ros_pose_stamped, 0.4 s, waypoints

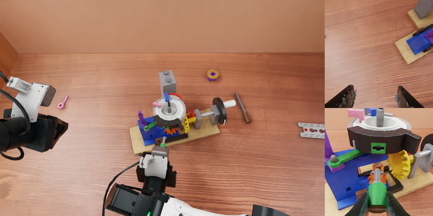R 253 57 148, 95 -11 -29, -11 -99 2, 16. L 257 296 310, 55 -14 -82, -24 -97 0, 42. Camera 54 8 754, 49 8 -87, 5 -100 -6
right_pose: {position: {x: 0.2530, y: 0.0569, z: 0.1477}, orientation: {x: 0.801, y: -0.040, z: 0.596, w: 0.042}}
right_gripper: {position: 0.0164}
left_pose: {position: {x: 0.2570, y: 0.2964, z: 0.3096}, orientation: {x: 0.947, y: -0.114, z: 0.297, w: 0.037}}
left_gripper: {position: 0.0421}

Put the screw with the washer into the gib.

right_pose: {position: {x: 0.2533, y: 0.0580, z: 0.1607}, orientation: {x: 0.798, y: -0.052, z: 0.600, w: 0.027}}
right_gripper: {position: 0.0000}
left_pose: {position: {x: 0.2572, y: 0.2965, z: 0.3094}, orientation: {x: 0.947, y: -0.114, z: 0.297, w: 0.036}}
left_gripper: {position: 0.0432}
